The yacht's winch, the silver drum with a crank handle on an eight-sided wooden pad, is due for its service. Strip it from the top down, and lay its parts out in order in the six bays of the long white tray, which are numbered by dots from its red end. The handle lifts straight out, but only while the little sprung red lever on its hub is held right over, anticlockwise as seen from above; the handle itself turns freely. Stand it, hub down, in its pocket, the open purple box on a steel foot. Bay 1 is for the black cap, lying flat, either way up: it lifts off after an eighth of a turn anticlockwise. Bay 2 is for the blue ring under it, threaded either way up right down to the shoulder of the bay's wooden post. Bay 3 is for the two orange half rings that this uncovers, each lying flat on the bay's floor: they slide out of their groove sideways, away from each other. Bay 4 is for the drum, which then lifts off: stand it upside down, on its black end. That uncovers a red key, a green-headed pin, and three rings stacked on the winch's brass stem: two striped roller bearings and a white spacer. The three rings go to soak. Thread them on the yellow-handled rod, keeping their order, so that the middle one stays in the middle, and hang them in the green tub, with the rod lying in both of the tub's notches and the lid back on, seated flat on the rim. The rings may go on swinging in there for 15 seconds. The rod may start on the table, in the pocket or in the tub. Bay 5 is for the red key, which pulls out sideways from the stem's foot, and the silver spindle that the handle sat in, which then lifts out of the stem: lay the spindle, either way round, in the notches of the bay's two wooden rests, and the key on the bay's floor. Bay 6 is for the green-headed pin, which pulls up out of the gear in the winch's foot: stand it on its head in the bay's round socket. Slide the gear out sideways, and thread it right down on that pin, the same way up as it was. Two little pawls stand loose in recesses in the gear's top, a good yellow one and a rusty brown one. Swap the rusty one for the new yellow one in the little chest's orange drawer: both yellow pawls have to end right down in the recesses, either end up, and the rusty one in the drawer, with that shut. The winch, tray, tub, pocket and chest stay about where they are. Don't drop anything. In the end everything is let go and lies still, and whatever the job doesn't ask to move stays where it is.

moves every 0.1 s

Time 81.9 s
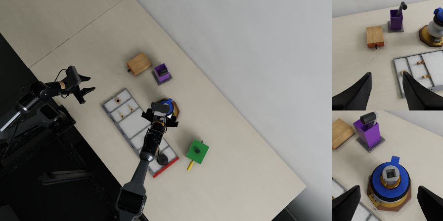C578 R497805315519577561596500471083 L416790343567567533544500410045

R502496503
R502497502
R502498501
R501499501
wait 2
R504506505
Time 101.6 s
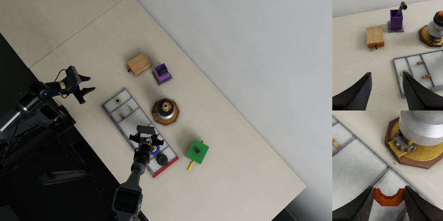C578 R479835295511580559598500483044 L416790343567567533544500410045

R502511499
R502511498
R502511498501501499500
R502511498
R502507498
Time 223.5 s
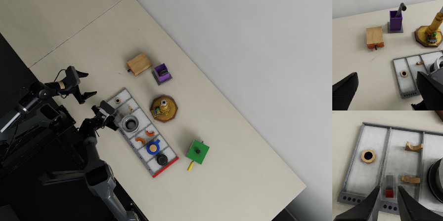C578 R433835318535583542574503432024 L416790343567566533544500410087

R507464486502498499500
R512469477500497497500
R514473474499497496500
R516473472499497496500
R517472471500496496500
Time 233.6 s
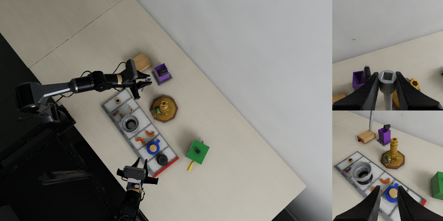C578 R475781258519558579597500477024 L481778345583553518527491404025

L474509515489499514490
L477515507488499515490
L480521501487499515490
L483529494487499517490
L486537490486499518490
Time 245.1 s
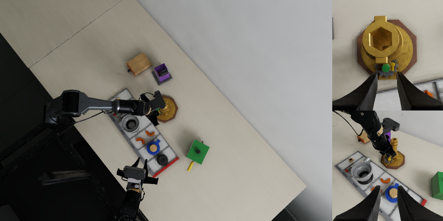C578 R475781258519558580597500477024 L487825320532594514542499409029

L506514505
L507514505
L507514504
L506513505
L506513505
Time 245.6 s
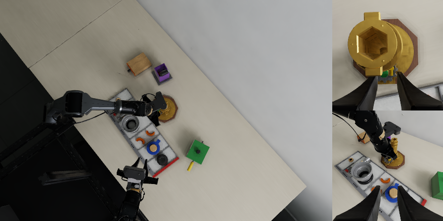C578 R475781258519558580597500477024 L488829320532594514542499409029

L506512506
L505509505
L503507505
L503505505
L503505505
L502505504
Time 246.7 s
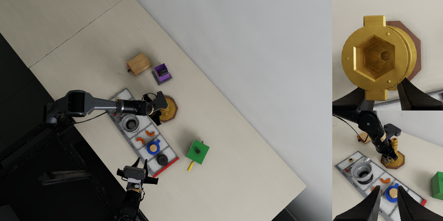C578 R475781258519558580597500477024 L490831321533593514542499409029

hold
hold
L499500500500500500495
L499500500500500500495
L499501500500500500490
L499501500500500501490
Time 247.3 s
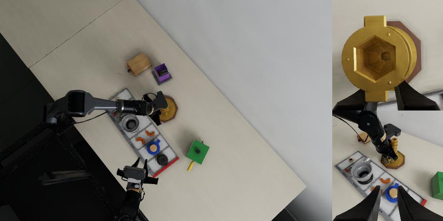C578 R475781258519558580597500477024 L490832321533593514542499409018

L499500500500500501490
L500500499500500500492
L500500499500500500493
L500500499500500500495
L500500500500500500495
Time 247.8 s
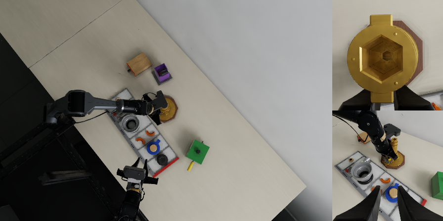C578 R475781258519558580597500477024 L489832322532594514543499410013

L500500500500500500505
hold
hold
hold
R497498503502502505500 L500492500
R493496506504504511500 L500484500
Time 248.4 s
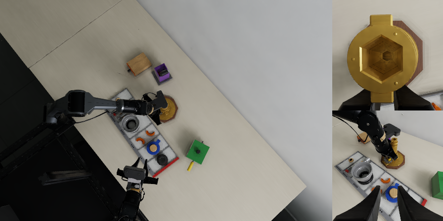C578 R475781258519558580597502476024 L489832322532594514543499410013

R490495509506506516500 L500477500
R489494511508506518500 L499471500
R489493512509507519500 L492464496499501497500
R489493511509507519500 L484460492497502496500
R489495511508508520500 L477461488495502493500
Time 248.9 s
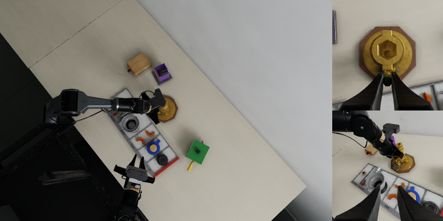C578 R471778262514551585590528468024 L487821321535593513543496410013

R489496511508507520500 L474466484494501492500
R489497511509507519500 L476469483493500487500
R489497511509506518500 L480470482493499483500
R489497511510506519500 L483470481493498480500
R490497511510506518500 L484469481493497478500
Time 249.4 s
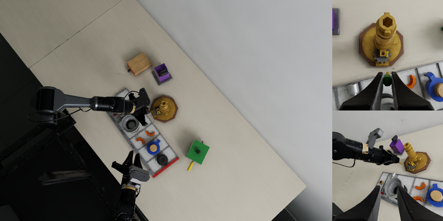C578 R467776265510542590575557465024 L477810316551586507542482411013

R489497511511504518500 L484470482493497476500
R488496511511503519500 L485470483494498475500
R488495511511502519500 L486470484493499475500
R489495511511502520500 L486470484492500475500
R489496511511500521500 L486470483490502476500
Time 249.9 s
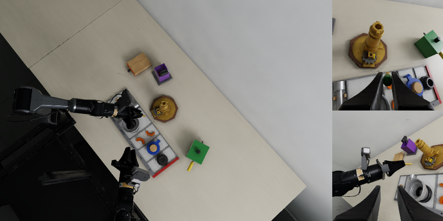C578 R463773269506529595554579472024 L470801310576566502536460416013

R489496511511498521500 L486471483489504477500
R487496510510496521500 L487472484490506479500
R489498507507496514500 L490478486490506485500
R490498507506496514500 L487478485489508486500
R491498508506496516500 L483477485487509486500
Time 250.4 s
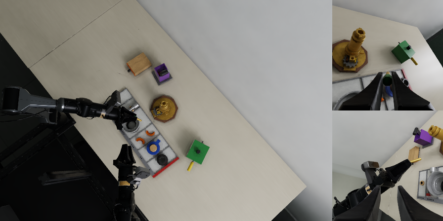C578 R460771272497517599533593485024 L465792305589545488519442420013

R489497509507496519500 L480474484485510484500
R488496509507495520500 L479472483484511484500
R488496509507495521500 L479470483485512485500
R488496509507496522500 L478470483485511485500
R488496509507496521500 L478470482486510486500
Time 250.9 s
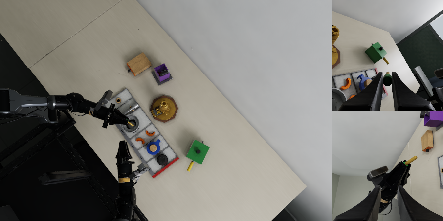C578 R456771276489506599505600495024 L457783298592522468495425434013

R492497507505497514500 L484479488491507490500
R493498506504498513500 L486480490492505490500
R493499505503498513500 L486482491492504490500
R493499505503498513500 L486481491492504490500
R494500504502498509500 L490484495494502492500
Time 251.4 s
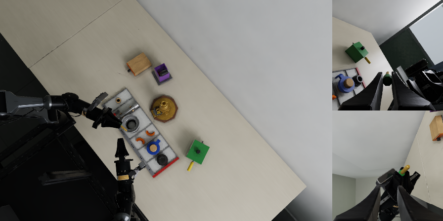C578 R454769278487497599487599501024 L452776294591507459481419445013

R496501503501499505500 L492486497496502492500
R497502502 L492487498496501493500
R497502501 L492487498496501493500
R497503501 L493488497496501493500
R497503501 L493488498497501493500
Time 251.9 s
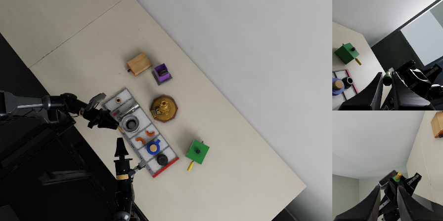C578 R454769279487496599483599502024 L450773292590499456475417450013

R498502501 L493488498497500493500
L493489498497500494500
L495491499498500495500
L497493500499500496500
L498494500500499497500
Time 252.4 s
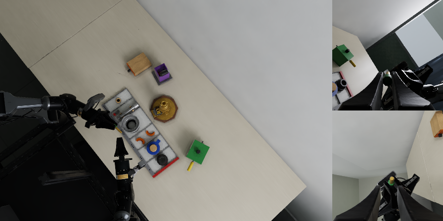C578 R453769279487497599484599501024 L448771291589493456471417453013

L498496501
L498496501
L498497501
L499498500
hold
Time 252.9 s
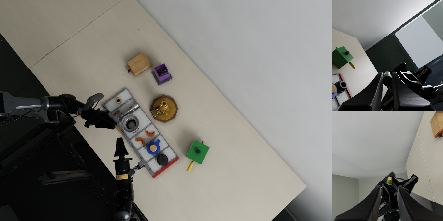C578 R453769279487497599484599501024 L448770292590492457470417453013

hold
hold
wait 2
R499500507
R498499513499499500500
R498497517
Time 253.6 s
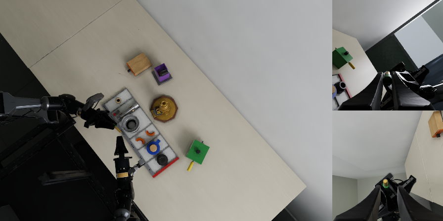C578 R453771281487498599484599500024 L448770292590491457469417453013

R498494516
R498496513
R498496511
R499495511
R499494511
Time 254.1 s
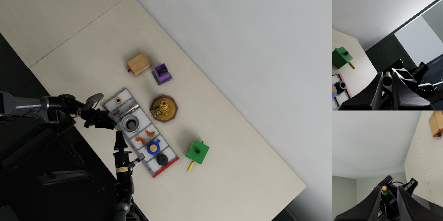C578 R452771286486499599484599499024 L448770292590491457469417453013

R499494510
R499494508
R500494505
R500494503
R500494502
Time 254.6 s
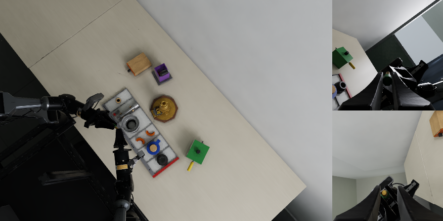C578 R452771288486499599484599499024 L448770292590492457470417453013

R500494502
R500494502
R500495501
R500497501
hold
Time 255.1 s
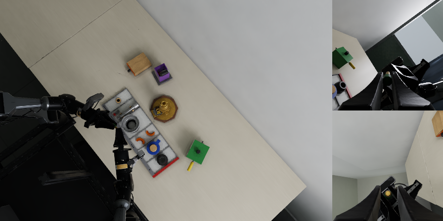C578 R452770289486498599484599500024 L448770292590492457470417453013

hold
hold
R500500500500500500495
R500500500500500500495
R500500500500500500490
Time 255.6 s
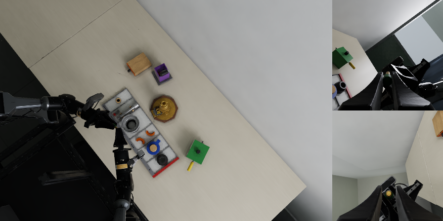C578 R452769289486498599484599500018 L448770292590492457470417453013

R500500500500500500490
R500500500500500500492
R500500500500500500494
R500501500500500500495
R500501500500500500495
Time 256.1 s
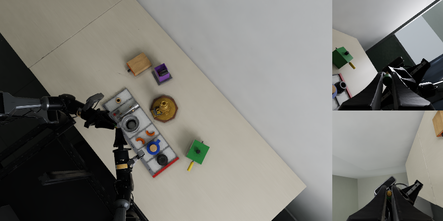C578 R452769289486497599484599500007 L448770292590492457470417453013

R500500500500500500495
R500500500500500500505
hold
hold
hold
L500500500500501500514
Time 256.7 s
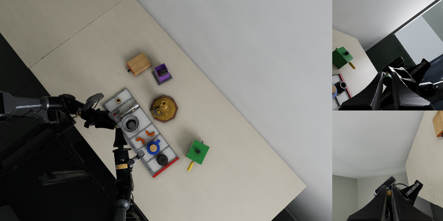C578 R452769289486498599484599500007 L448770292590492457470417453015

L500500500500501500513
L500499500500500500507
hold
hold
hold
L487501508501494499500
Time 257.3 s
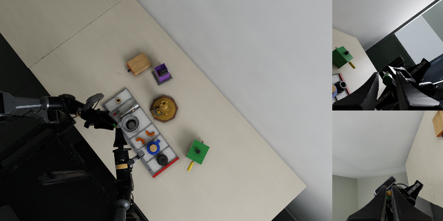C578 R452769289486498599484599500007 L447770292590491457469417453025

L474503515502487499500
L473505516502486500500
L480509522505483503500
L484510525508481504500
R498508506497498494500 L486513527511481507500
